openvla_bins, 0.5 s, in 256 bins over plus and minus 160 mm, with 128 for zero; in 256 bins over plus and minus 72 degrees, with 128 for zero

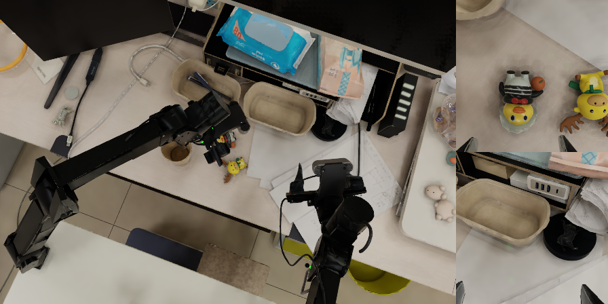R 204 34 908, -6 -74 67, 100 -7 2, 81. L -27 -36 996, 33 8 94, 41 88 -22, 58. Camera 1044, 0 -23 -97

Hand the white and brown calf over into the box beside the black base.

128 128 128 128 128 128 233 128 127 128 128 128 128 165
